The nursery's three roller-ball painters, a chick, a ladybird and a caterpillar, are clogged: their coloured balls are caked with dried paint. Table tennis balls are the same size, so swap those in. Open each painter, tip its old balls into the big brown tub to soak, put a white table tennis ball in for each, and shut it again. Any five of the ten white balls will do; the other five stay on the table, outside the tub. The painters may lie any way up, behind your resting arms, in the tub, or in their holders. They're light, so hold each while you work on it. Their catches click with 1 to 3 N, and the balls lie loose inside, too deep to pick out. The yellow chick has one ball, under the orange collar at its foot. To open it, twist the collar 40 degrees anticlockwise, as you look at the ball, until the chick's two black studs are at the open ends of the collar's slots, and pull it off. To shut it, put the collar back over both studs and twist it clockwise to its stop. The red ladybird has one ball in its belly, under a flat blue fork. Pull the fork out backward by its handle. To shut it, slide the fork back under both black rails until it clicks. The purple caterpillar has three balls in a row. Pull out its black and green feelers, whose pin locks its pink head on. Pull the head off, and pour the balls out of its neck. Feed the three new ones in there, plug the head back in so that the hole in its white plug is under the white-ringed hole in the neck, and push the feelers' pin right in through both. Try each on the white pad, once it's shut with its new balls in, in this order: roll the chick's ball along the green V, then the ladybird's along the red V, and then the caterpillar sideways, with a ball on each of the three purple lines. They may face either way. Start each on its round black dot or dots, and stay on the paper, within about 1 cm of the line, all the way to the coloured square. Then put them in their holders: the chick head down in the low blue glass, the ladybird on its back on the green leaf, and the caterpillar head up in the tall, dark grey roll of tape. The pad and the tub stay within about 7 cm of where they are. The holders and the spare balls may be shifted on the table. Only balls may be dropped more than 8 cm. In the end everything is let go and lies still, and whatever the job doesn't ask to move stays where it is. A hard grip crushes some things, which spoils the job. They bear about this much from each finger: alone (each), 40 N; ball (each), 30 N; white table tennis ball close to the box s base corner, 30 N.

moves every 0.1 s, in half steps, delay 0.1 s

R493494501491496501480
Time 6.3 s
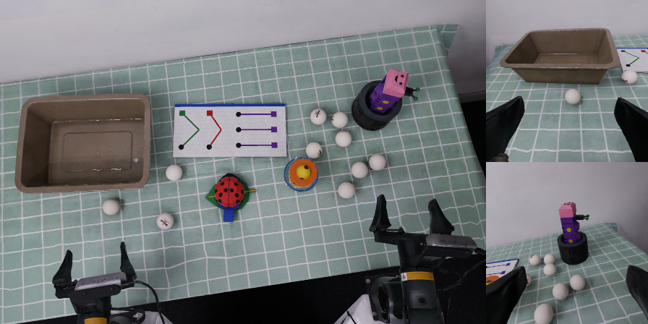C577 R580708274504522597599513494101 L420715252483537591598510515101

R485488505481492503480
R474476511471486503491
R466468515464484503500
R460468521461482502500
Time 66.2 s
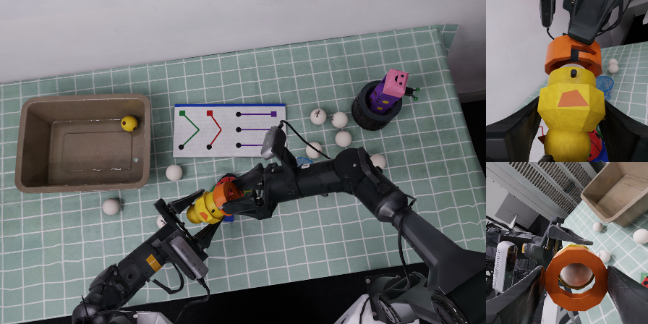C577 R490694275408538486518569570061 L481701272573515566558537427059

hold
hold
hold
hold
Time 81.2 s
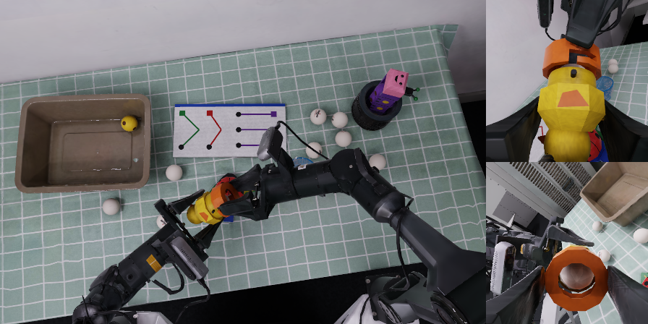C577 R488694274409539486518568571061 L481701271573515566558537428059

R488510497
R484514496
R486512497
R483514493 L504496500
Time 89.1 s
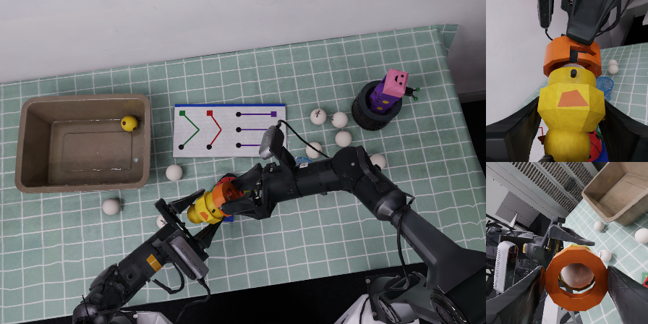C577 R489694274409538485517569570061 L481701272573515566558537427058

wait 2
R502502501501500498490
R502506501503502497490
R502506501
R501504503
R501508503
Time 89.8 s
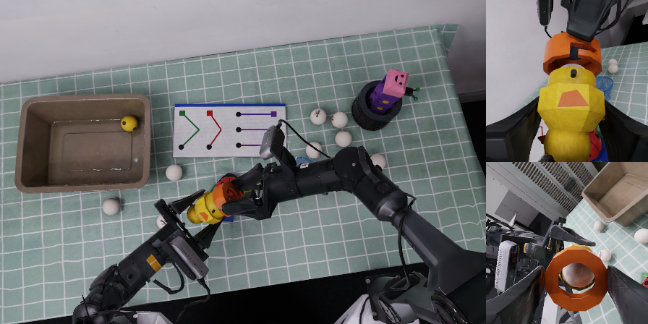C577 R489693274409538485517569571061 L481701272573515566558537427058

R500508504
R499508502
R500506500
R500506500
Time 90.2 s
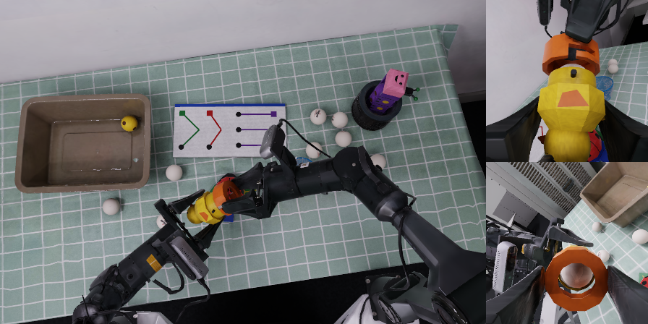C577 R489693275409539486518568571061 L481701272573515566558537427058

R501504498
hold
hold
hold
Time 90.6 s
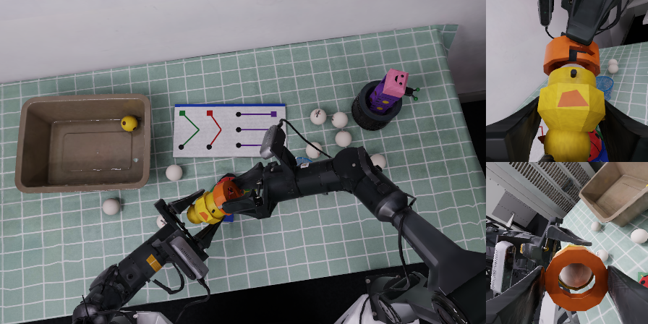C577 R490694275409539486519568571061 L481701272573515566558537427058

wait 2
R500502500
hold
R498504499
R496504499
R494504498
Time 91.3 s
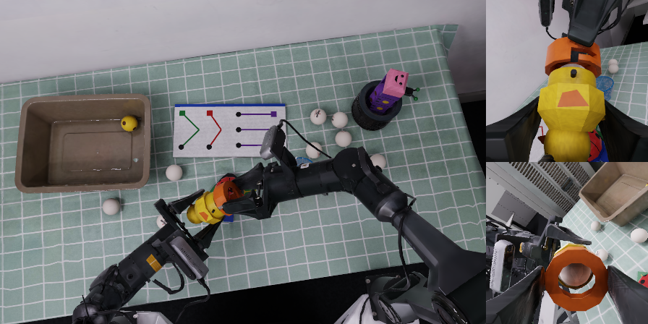C577 R490694275409540487519567571061 L481701272573515566558537428058

R493504497
R492504499
R492504499
R492504499
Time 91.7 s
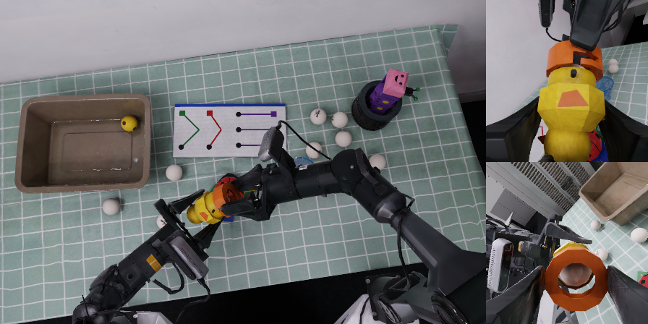C577 R489695274409540486519567572061 L481701272573515566558537428058

R490506498
R486508499
R484512498
R482514497
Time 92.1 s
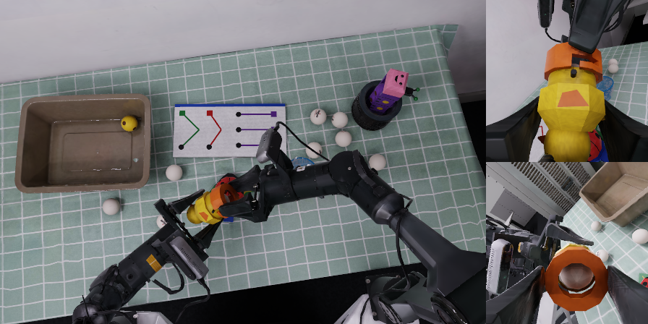C577 R488695274409540487519566572061 L481701272573515566558537427058

R483514495
R484512496
R486510497
R488510497
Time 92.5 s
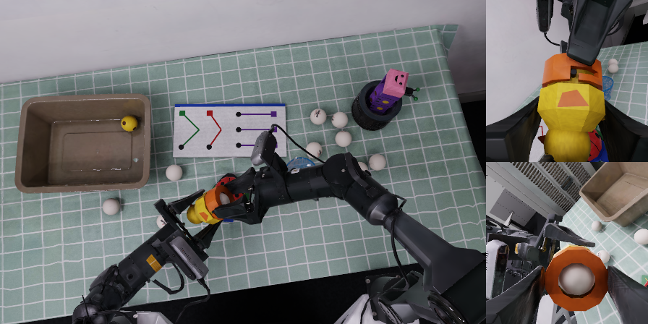C577 R485697273409540487519566572061 L481701272573515566558537427058

R490510498
R492508499
R493508497
R493508497
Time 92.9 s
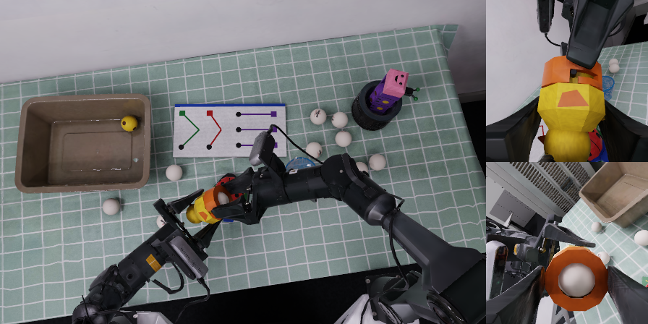C577 R485697273409540488519566572061 L481701272573515567559536428058

R493508497
R493508495
R500500500500500500490
R500500500 L503496499
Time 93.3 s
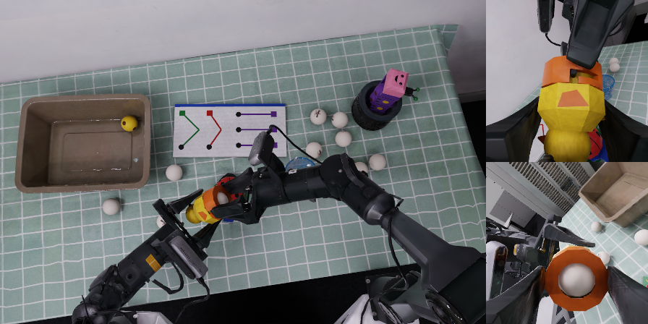C577 R485697273409540487519567572061 L480702272572516567559536428058

L503496499
L503496499
R500500500499500502490 L503496499
R498502499497498503490 L503496499
L503496499
R498502499 L503496499
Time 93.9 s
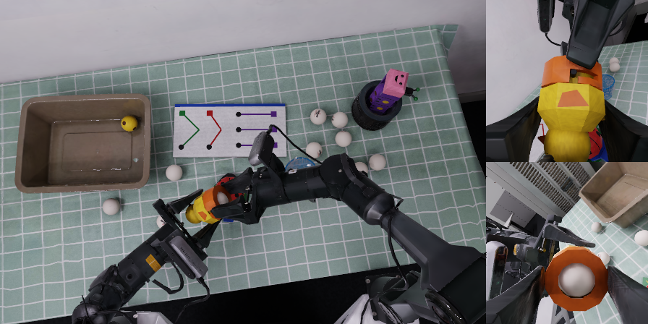C577 R485698273409539487518567572061 L480702272572516567559536428058

L503494499
L503494499
L503494497
L505494498
L504494500
L505494498
L505494498
L503494497
R499500497497496503490 L503494497
R499500497495496502490 L503494497
